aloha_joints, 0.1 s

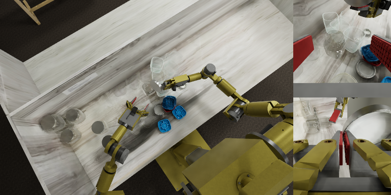R joints -76 97 -99 76 97 -64 1, 533 -30 238, 27 95 18, 5 -20 98, 3. L joints -113 -63 138 -118 -45 50 6, 514 96 234, 37 -79 -49, -90 -44 3, 81. Camera 333 186 1257, 18 -12 -98, -57 -82 0
[-1.972, -1.093, 2.416, -2.066, -0.781, 0.866, 0.100, 0.98, -1.327, 1.686, -1.732, 1.319, 1.700, -1.112, 0.017, 0.03]

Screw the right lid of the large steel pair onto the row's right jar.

[-2.031, -1.128, 2.380, -1.961, -1.091, 0.731, 0.386, 1.00, -1.327, 1.682, -1.738, 1.318, 1.700, -1.111, 0.012, 0.00]
